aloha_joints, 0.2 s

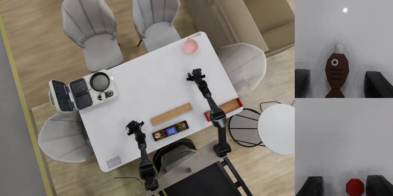R joints -6 142 -121 -9 30 14, 634 -378 15, 64 -15 -75, -22 -97 1, 36. L joints -11 114 -66 32 19 -52, 446 249 16, 50 11 -86, 23 -97 0, 45. Camera 401 135 1497, 13 -5 -99, -42 -91 -1
[-0.192, 1.996, -1.158, 0.550, 0.335, -0.914, 0.54, -0.107, 2.484, -2.116, -0.166, 0.527, 0.246, 0.43]

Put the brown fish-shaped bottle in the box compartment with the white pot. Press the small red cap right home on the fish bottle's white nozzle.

[-0.187, 2.004, -1.168, 0.560, 0.327, -0.909, 0.55, -0.115, 2.495, -2.132, -0.157, 0.529, 0.238, 0.43]
